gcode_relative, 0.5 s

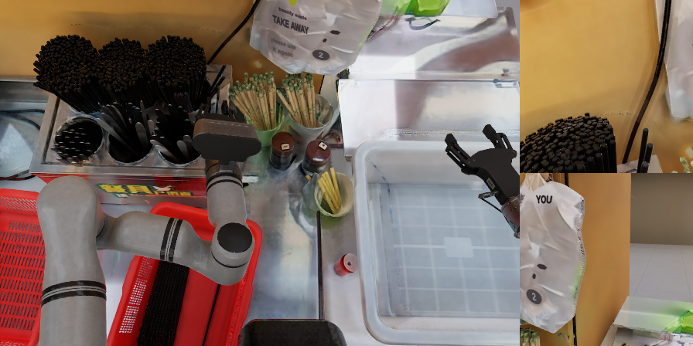R 424 -338 338, 93 22 -29, 23 -97 1, 66. L 508 120 304, 91 14 -38, 0 -94 -35, 25. Camera 122 37 975, 35 0 -94, 0 -100 0

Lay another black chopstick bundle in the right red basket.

T2 G91 G1 X5.2 Y1.4 Z-1.4 A-0.7 B-1.4 C0.9 S25.5
